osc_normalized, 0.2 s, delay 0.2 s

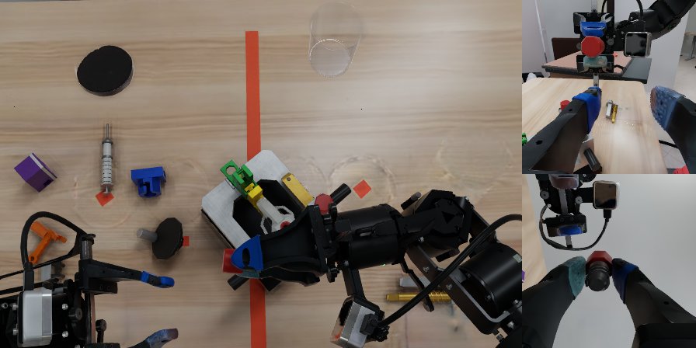R 220 15 261, -17 98 12, 1 -12 99, 21. L 184 79 235, 8 -97 22, -100 -8 0, 39. Camera 129 -4 816, 30 -1 -95, -4 -100 0

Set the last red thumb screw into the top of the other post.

[-0.043, 0.023, -0.039, -0.038, -0.008, 0.063, 1.00, 0.000, 0.000, 0.000, 0.000, 0.000, 0.000, 0.17]
